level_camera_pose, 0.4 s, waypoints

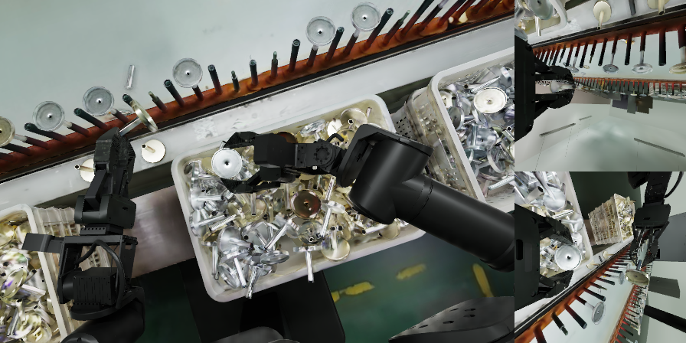R -79 661 95, -81 58 6, 7 0 100, 64. L -249 535 130, 0 21 98, -15 -97 21, 13. Camera 827, -1 99 12, 100 1 0
R480665274419558506507500600064 L438634282500521598485403521013

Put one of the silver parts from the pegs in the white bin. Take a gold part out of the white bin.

R480668273419558506507500600050 L438634282500521598485403521000
